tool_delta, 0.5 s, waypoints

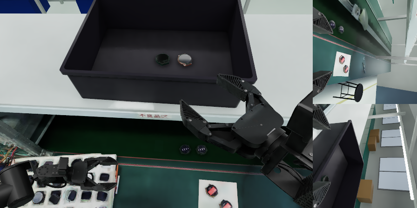R 67 319 241, -60 14 79, 80 1 60, 95. L -193 758 178, 96 28 6, 7 -1 -100, 73. Camera 1017, -5 84 54, 100 6 0

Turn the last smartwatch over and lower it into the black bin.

done
